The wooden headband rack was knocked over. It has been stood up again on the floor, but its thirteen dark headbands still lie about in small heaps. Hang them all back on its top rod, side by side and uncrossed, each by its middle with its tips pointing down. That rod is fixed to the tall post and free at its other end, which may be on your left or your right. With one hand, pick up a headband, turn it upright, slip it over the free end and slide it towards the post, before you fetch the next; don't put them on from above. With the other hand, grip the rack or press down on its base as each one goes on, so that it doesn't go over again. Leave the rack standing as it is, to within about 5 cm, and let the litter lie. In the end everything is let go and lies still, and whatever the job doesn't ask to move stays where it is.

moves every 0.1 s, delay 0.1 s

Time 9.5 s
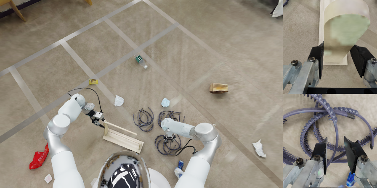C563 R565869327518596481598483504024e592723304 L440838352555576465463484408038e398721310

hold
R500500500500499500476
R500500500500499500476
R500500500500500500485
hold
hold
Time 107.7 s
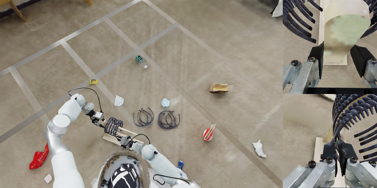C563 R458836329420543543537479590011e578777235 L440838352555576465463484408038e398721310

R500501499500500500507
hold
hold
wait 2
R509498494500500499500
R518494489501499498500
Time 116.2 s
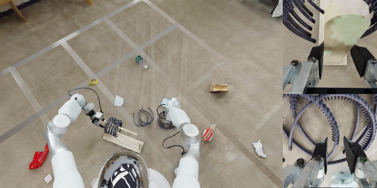C563 R562871382499600509403497526023e573741305 L440838352555576465463484408038e398721310

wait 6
R500500500501500500477
R500500500501500500477
R499500499500499500485
R500500500500500500495
R499500500500500500495
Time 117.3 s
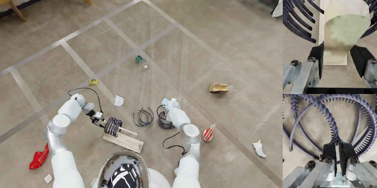C563 R563871382499600509403497525006e574741304 L440838352555576465463484408038e398721310

R499500501500500500495
R499487501
R499474500
R494463499501506507495
R487459495502511514496
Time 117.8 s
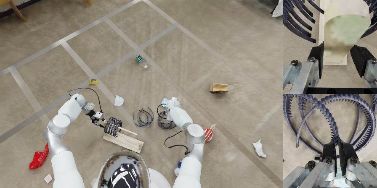C563 R563865381499600509404497528006e580737303 L440838352555576465463484408038e398721310

R484458488502512516496
R481457485501512516496e547477479
R483473490500506510496e525483490
R494490497
R497499499
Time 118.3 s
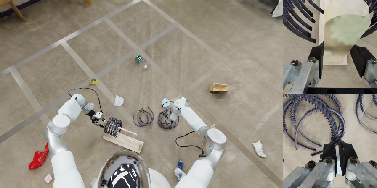C563 R558849376480597513413477544006e599729295 L440838352555576465463484408038e398721310

R498499500
R498499500
R498499500
R498499500
hold
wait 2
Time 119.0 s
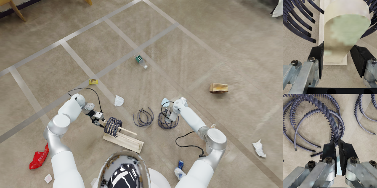C563 R557848376480597512413477543006e600729295 L440838352555576465463484408038e398721310

hold
R494490496500506506496
R488480491500512511496
R487480486499514513496
R483484483498513514496
R481486481497512514496
R482486481496512514496
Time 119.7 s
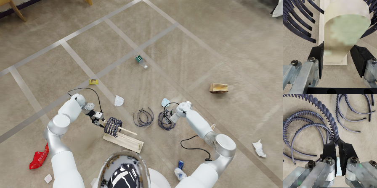C563 R550840371464592517431461561006e609727287 L440838352555576465463484408038e398721310

R483485481496512514496
R483485481496512514496
R484485480495512514496
R484484480494512514496
R485483480494511515496
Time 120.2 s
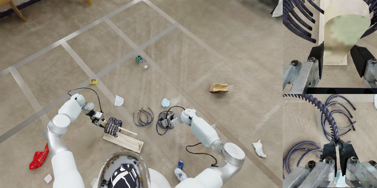C563 R540833362445581521459452577006e616727276 L440838352555576465463484408038e398721310

R485483481494510515496
R486484480493510514496
R487484481492510514496
R487484481492509515496
R488485481492509515496
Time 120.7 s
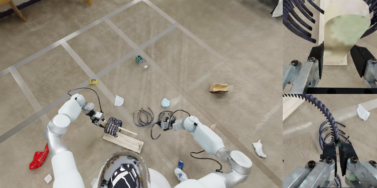C563 R532823353429566524488455588006e621727267 L440838352555576465463484408038e398721310

R488486481491508515496
R488487482491507515496
R488489483491507514496
R489491483490507514496
R488492484490505515496
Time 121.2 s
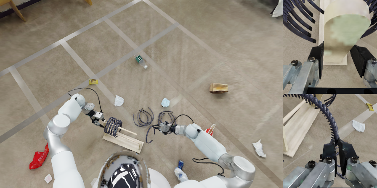C563 R525816344417548526512470595006e623728261 L440838352555576465463484408038e398721310

R488495485490505515496e497515491
R489499489490505515496e493520492
R487501490489504516496
R484504495493502516496
R481505499497501516496
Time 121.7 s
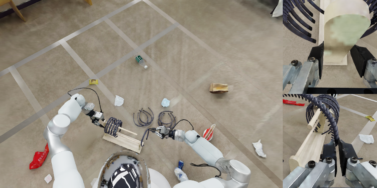C563 R517812338407526526525492596006e620735258 L440838352555576465463484408038e398721310

R480509503498501509496
R480513506e484524499
R484517505e484524497
R487521502
R492526502
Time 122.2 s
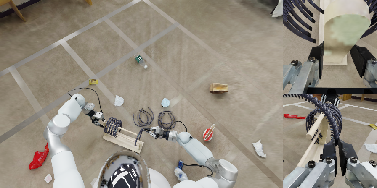C563 R507817339405516526526497596006e611747260 L440838352555576465463484408038e398721310

R493527504
R488523508506499496496e480521500
R484519512512499494496e480520500
R476506519512500495496
R470502517510499494496
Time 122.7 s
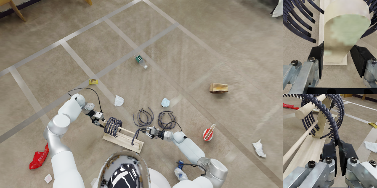C563 R500828343406519527524486596006e603756262 L440838352555576465463484408038e398721310

R477497512507498496496
R474496509503499499496
R471501511e479515503
R467500511e476517503
R480499509
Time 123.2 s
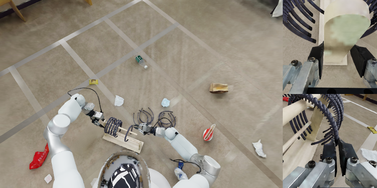C563 R486828349406522527522477595006e596760266 L440838352555576465463484408038e398721310

R486502507
R486503508
R483500507
R487502505
R491503504
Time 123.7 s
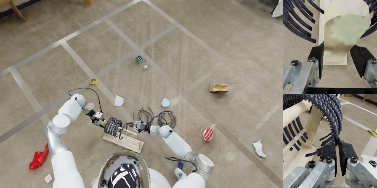C563 R478828353406521527522477595006e589763269 L440838352555576465463484408038e398721310

R493502504e490506499
R494502504e491506498
R494501504
R494503502
R494502503
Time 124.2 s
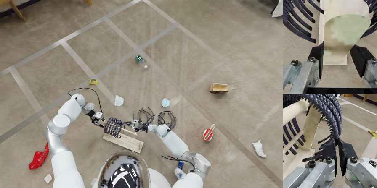C563 R473828355406521527522477595006e586765269 L440838352555576465463484408038e398721310

R496501503
R499501502
R501502500
R501502500
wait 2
R501501500501500500519
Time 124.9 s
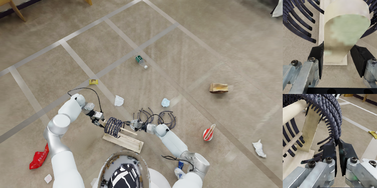C563 R472828355406521527522477595006e584766270 L440838352555576465463484408038e398721310

R501501500501500500519
R500501500500500500515
R500501500500500500506
R499500499
hold
